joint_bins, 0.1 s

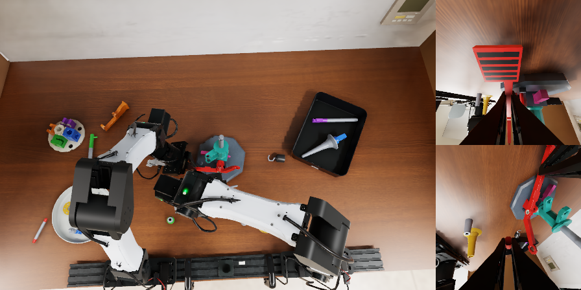R joints 65 109 87 -77 26 -29, 200 11 132, 34 -30 -89, 94 15 30, 11. L joints -10 110 65 -47 35 -86, 294 96 44, -15 -57 -81, 97 -24 0, 8. Camera 30 31 903, 37 -2 -93, -5 -100 0

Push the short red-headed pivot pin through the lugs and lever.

128 128 128 128 128 128 0 128 128 128 128 128 128 0
